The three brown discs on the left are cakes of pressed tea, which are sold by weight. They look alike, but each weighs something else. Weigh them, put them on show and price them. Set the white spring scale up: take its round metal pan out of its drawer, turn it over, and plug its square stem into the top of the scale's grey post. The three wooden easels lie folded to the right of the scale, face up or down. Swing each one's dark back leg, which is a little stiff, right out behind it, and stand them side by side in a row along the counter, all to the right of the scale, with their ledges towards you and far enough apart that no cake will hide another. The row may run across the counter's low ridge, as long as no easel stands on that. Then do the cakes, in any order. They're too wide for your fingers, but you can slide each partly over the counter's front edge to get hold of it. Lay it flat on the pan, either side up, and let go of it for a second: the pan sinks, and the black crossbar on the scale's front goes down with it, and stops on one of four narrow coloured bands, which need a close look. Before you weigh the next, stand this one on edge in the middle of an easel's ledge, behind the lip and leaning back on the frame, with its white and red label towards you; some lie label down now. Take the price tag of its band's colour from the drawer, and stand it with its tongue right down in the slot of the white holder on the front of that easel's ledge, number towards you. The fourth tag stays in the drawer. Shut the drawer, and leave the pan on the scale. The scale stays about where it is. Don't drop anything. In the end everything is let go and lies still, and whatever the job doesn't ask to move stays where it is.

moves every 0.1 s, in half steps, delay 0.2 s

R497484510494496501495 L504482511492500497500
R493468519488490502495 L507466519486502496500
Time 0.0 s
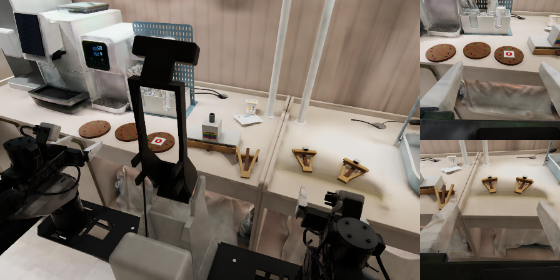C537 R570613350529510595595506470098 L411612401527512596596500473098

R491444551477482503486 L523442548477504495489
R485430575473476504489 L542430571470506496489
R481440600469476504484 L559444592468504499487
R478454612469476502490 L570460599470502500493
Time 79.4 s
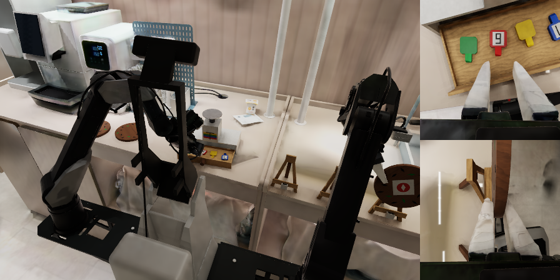C537 R626632380553576462465479409011 L490655439531579552586500449031

R507494507
R504492501
R504490499
R504490499
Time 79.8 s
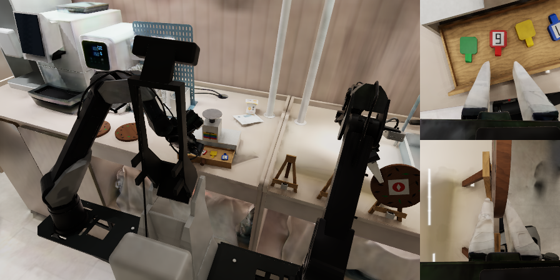C537 R627636383551575457465472411011 L490655439531579552586500449031

R504492499
R502494498
R500496498
hold
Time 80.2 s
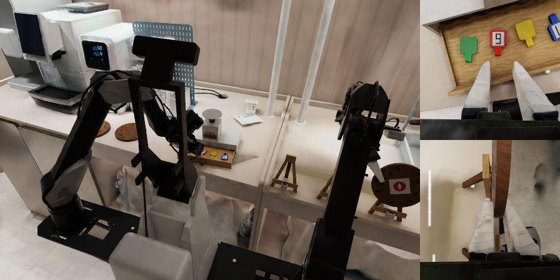C537 R628635383551574457465472411011 L490655439531579552586500449031

hold
hold
hold
R500514500496500501490 L510516516500500500494
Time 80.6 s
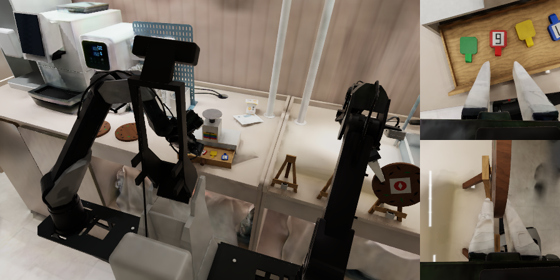C537 R628634383552574457465472410011 L490655439531579552586500449031

R500528500490500503490 L519534533500500500494
R498534498491500505490 L516544531
R498532498 L505544519
R498518498 L503526507500500500490
R500506498 L502510502500500500490
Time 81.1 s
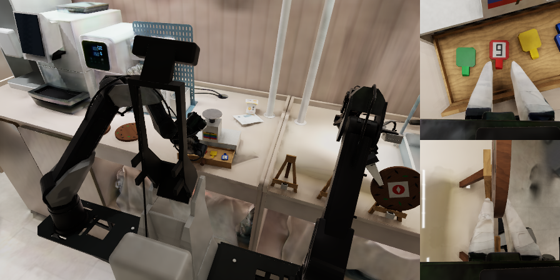C537 R628639382551572453465468412011 L493661444531579553586500449026

R500504500 L498506500498500502494
R500504502 L498506498
R500504502 L496506497
R500504502 L496506497
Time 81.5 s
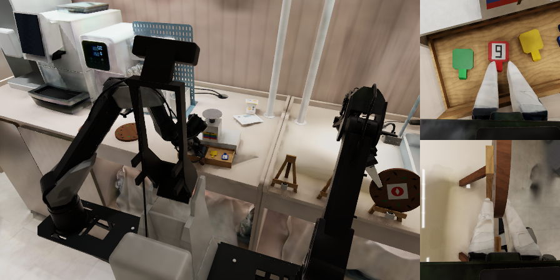C537 R627639382551573454465468412011 L494662445532578554586500449016

R500504502500500500520 L496506499500500502491
R501502504500500500520 L498504500500500502491
R499502504500500500516 L498504500
hold
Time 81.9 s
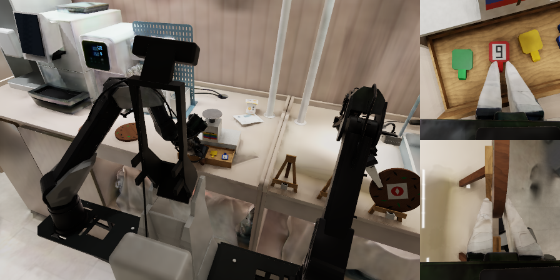C537 R627639382551572454465468412021 L494662445532578553586500449010

R486484512510500497500 L497480495
R474466527521500493500 L495454493
R430452548534496503500 L522418473502524498500
R398450564542490514500 L557388458509548493500
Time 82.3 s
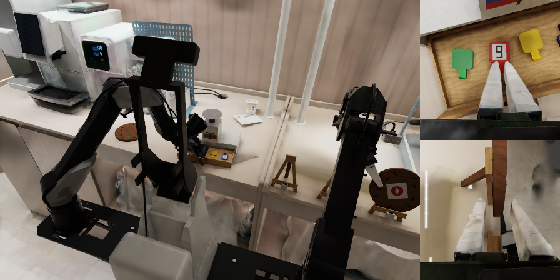C537 R627638384552573456464472411029 L493661444530580552586501449009

R373456570543484524505 L591378446518568488500
R367464570540484532505 L604384440522580487500
R365468569538482534505 L614394454533586485500
R366466572540484534500 L620398469539588483500
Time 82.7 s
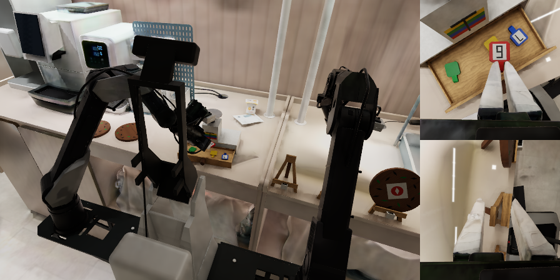C537 R607629396544588481472494404032 L503644436548576543563505422009

R364466571540484534500 L624406492546586476500
R364464573540482534500 L624420508550584473500
R362464573540482534505 L592448517542562478500
R362466571539482536505 L563462525531538484500
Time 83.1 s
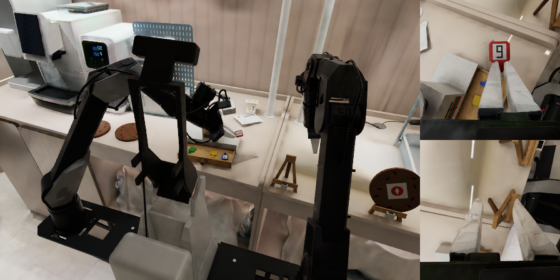C537 R580623409522597508481513403036 L526626429577560521505527404009

R367466568540482534506 L530476514516518490500
R371468564536484533500 L513484506505506495500
R398478548527488526500 L502490502
R426486534520490517500 L502490500
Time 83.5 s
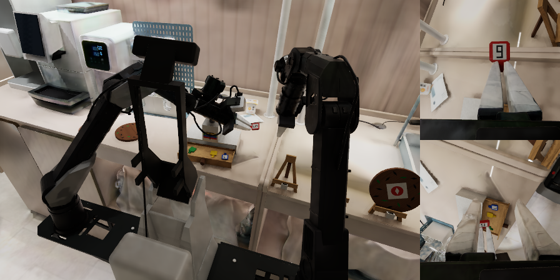C537 R554616423497593536486535408042 L537621432586550510485543411009

R463496515509494509500 L502490500
R487498504 L502490500
L502490500
L502492500
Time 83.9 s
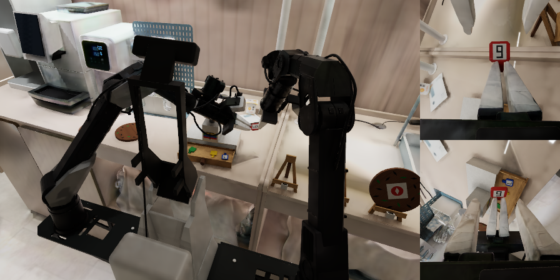C537 R542613429485588546487544411043 L537622432586550510485543411009

L500496500
hold
hold
hold
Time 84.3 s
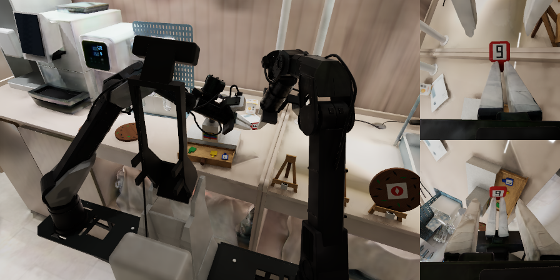C537 R542613429485588546487544411043 L537621432586550510485544411009

R495520507
R491538517500498500500
R491544517498498500495
R492544515496498499495
R495528509498498500478
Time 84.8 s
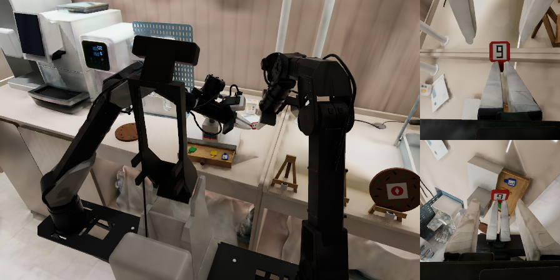C537 R542616431484587547487545412042 L537621432586550510485544411009

R497512504500498500480
R498504500500500500488
R498502500500500500495
R498502500500500500495
